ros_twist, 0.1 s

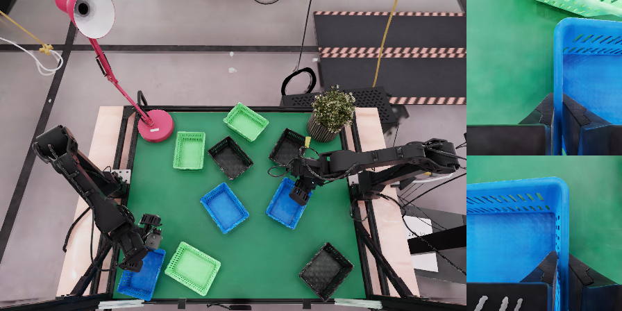R 7 -209 58, -2 35 -94, 84 -50 -20, 2. L -211 297 56, -25 -24 -94, -95 23 19, 2. Camera -289 19 1048, 39 0 -92, 1 -100 0

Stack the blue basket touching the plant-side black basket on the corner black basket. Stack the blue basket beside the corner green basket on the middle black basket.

right_twist: {linear: {x: -0.004, y: 0.001, z: 0.131}, angular: {x: 0.00, y: 0.00, z: 0.00}}
right_gripper: {position: 0.000}
left_twist: {linear: {x: 0.006, y: 0.002, z: 0.132}, angular: {x: 0.00, y: 0.00, z: 0.00}}
left_gripper: {position: 0.000}
